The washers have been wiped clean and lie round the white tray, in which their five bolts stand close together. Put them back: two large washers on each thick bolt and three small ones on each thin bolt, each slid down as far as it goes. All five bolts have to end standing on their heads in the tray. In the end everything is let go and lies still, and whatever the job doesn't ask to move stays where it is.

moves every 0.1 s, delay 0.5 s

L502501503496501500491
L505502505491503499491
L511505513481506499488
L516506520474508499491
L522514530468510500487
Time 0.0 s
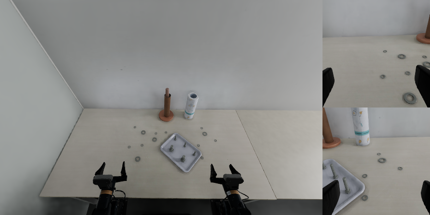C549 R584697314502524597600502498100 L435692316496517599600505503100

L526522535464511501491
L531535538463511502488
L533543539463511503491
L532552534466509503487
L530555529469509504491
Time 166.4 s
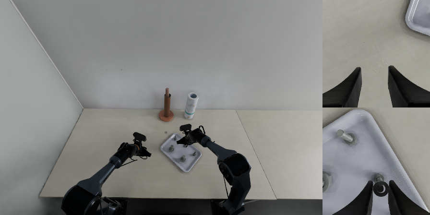C549 R544724362494595531597499524018 L470710342517589541591501459032

R501508498
R500500500500500500500
hold
hold
hold
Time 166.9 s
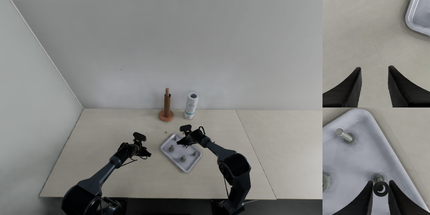C549 R544724362493594532597499524018 L470710342517589541591501459032

R500498499
R500495499
R501492499
R500489500
R499489502
R498490503
R498491503
R499492502
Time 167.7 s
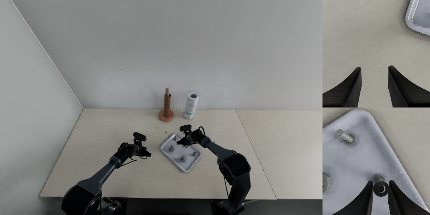C549 R544725362493594532597499524018 L470710342517589541591501459032

R499492502
R498492502
R498493502
R499496502
hold
hold
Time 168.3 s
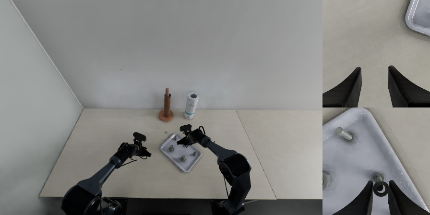C549 R545724362494595531597499524018 L470710342517589541591501459032

hold
R499501499
R498503498
R498504498
R497504497500499500500
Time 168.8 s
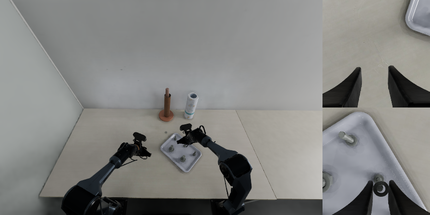C549 R544722362493594532597499524018 L470710342517589541591501459032

R497504497
R497504497
R498504498
R498504498
R498504498
R498503499
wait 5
R502501500
R503501501500501500500
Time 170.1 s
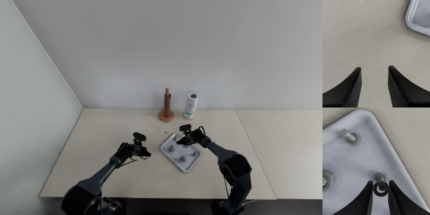C549 R544723362493594532597499525018 L470710342517589541591501459032

R504502501
R504502501
R504501501
R503500502
R503500502
R503500502
R503500502
R502500501
hold
